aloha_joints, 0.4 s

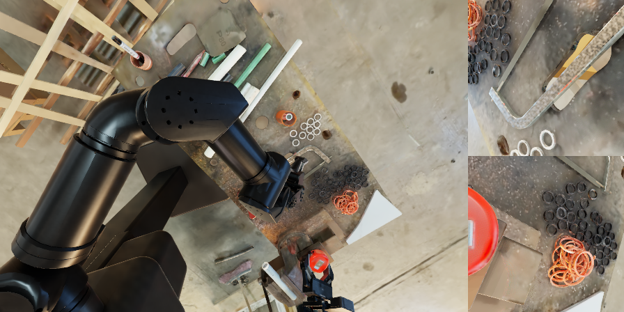R joints -5 -36 8 -119 9 71 58, 446 -284 141, 41 38 -83, 67 -74 -1, 82. L joints 103 141 75 -104 -71 -19 -45, 486 55 133, 54 -25 -80, 42 91 0, 100. Camera 357 362 768, -9 -25 -96, 94 -35 0
[1.805, 2.467, 1.301, -1.810, -1.241, -0.330, -0.787, 0.94, -0.089, -0.635, 0.131, -2.076, 0.155, 1.231, 1.004, 0.77]

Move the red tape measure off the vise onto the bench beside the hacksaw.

[1.805, 2.467, 1.301, -1.810, -1.241, -0.330, -0.787, 0.94, -0.215, -0.530, 0.295, -2.186, 0.221, 1.491, 0.925, 0.56]
